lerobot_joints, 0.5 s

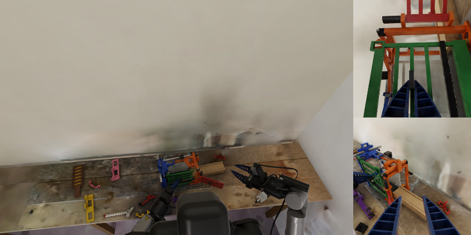R joints 8 -40 -53 -128 -109 81 -127, 328 -282 270, 67 67 -32, 71 -71 0, 34. L joints 11 36 -34 -128 -58 5 107, 354 26 128, 78 -63 0, 0 0 -100, 7. Camera -65 41 1203, 65 -4 -76, -9 -100 -3
{"right_j1.pos": 8.1, "right_j2.pos": -40.4, "right_j3.pos": -52.6, "right_j4.pos": -128.2, "right_j5.pos": -108.8, "right_j6.pos": 80.9, "right_j7.pos": -126.5, "right_grip.pos": 34, "left_j1.pos": 10.7, "left_j2.pos": 35.8, "left_j3.pos": -33.5, "left_j4.pos": -128.4, "left_j5.pos": -58.3, "left_j6.pos": 4.5, "left_j7.pos": 107.1, "left_grip.pos": 7}

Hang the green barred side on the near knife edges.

{"right_j1.pos": 8.1, "right_j2.pos": -40.4, "right_j3.pos": -52.6, "right_j4.pos": -128.2, "right_j5.pos": -108.8, "right_j6.pos": 80.9, "right_j7.pos": -126.5, "right_grip.pos": 34, "left_j1.pos": 9.3, "left_j2.pos": 36.3, "left_j3.pos": -33.2, "left_j4.pos": -127.6, "left_j5.pos": -57.5, "left_j6.pos": 4.8, "left_j7.pos": 106.6, "left_grip.pos": 0}
